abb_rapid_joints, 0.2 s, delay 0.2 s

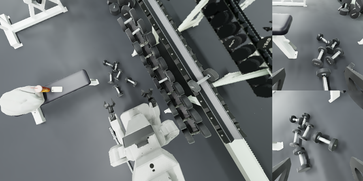R joints 36 10 -8 138 -31 -47 -16, 373 -243 591, 81 -1 -59, -31 -85 -42, 89. L joints -31 3 2 -127 5 26 1, 446 232 583, 94 -4 -34, -3 -100 3, 89. Torso joints -590. Base. Camera 328 -53 1708, 8 -8 -99, -41 -91 4
T_ROB_R: MoveAbsJ [35.9,10.2,-7.6,138.0,-31.0,-46.5,-15.7], vmax, fine, tool0;
T_ROB_R: g_MoveTo 88.9;
T_ROB_L: MoveAbsJ [-31.2,3.2,2.0,-126.8,5.2,25.7,1.2], vmax, fine, tool0;
T_ROB_L: g_MoveTo 89.0;
Set_torso [-590.0];
Set_base [0.0,0.0,0.0];

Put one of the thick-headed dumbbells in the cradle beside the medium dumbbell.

Set_base [20.2,1.7,2.3];
